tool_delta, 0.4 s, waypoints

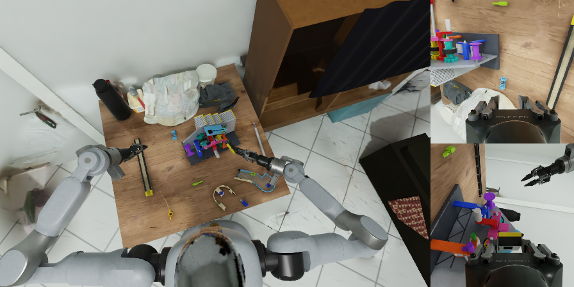R 76 1058 374, -91 3 40, -9 -99 -13, 40. L -337 1010 359, 30 84 45, -79 48 -38, 36. Camera 1264, -1 93 36, 100 1 0

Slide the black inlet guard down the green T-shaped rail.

R446472512496496515460 L500500500
